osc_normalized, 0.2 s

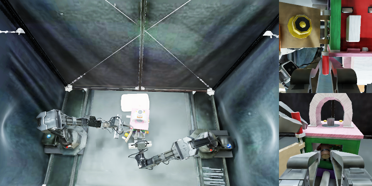R 56 2 116, 99 13 -10, 13 -99 -2, 17. L 59 46 170, -7 -98 -17, 100 -8 0, 9. Camera -212 12 1254, 44 -1 -90, 2 -100 2

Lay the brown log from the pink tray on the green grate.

[0.048, 0.006, 0.000, 0.000, 0.000, 0.000, 1.00, 0.000, 0.000, 0.000, 0.000, 0.000, 0.000, 1.00]
